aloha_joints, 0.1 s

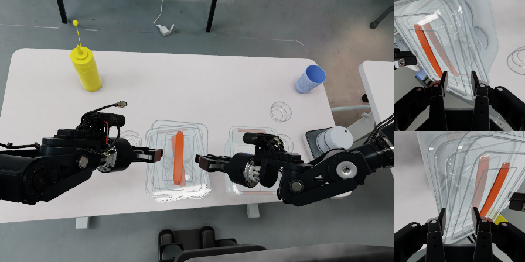R joints 92 -5 -23 107 -18 -30 -28, 306 49 180, 40 51 -76, -13 85 50, 42. L joints -82 53 35 -98 55 -12 -15, 325 188 182, 23 -62 -75, 30 77 -56, 42. Camera 138 200 851, 34 -18 -92, -7 -98 17
[-1.435, 0.924, 0.609, -1.710, 0.964, -0.207, -0.255, 0.48, 1.606, -0.094, -0.393, 1.864, -0.322, -0.522, -0.481, 0.48]

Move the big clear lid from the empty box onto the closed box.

[-1.423, 0.908, 0.606, -1.704, 0.969, -0.206, -0.275, 0.46, 1.594, -0.073, -0.388, 1.855, -0.327, -0.541, -0.475, 0.45]
